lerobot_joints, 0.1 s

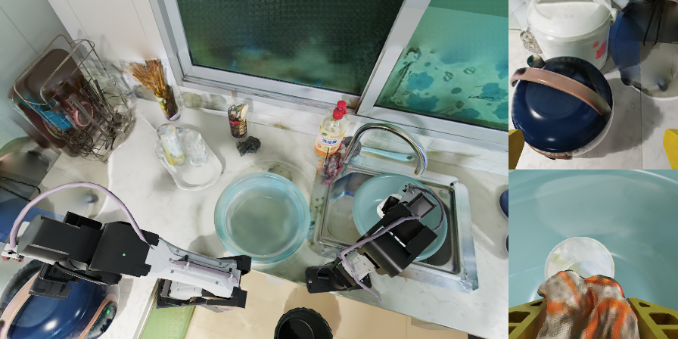R joints -56 87 26 12 -11 -15, 215 -493 26, 53 -44 -73, -62 -78 3, 46. L joints 77 53 94 -79 0 0, 41 420 395, 17 79 -60, 98 -21 0, 94. Camera -120 31 972, 49 -3 -87, -8 -100 -1
{"right_j1.pos": -56.5, "right_j2.pos": 86.6, "right_j3.pos": 26.4, "right_j4.pos": 12.3, "right_j5.pos": -10.8, "right_j6.pos": -14.6, "right_grip.pos": 49, "left_j1.pos": 77.4, "left_j2.pos": 52.6, "left_j3.pos": 94.4, "left_j4.pos": -78.7, "left_j5.pos": 0.0, "left_j6.pos": -0.1, "left_grip.pos": 100}

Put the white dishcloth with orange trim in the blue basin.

{"right_j1.pos": -57.1, "right_j2.pos": 92.0, "right_j3.pos": 28.8, "right_j4.pos": 15.6, "right_j5.pos": -15.1, "right_j6.pos": -16.3, "right_grip.pos": 1, "left_j1.pos": 77.4, "left_j2.pos": 52.6, "left_j3.pos": 94.4, "left_j4.pos": -78.7, "left_j5.pos": 0.0, "left_j6.pos": -0.1, "left_grip.pos": 100}
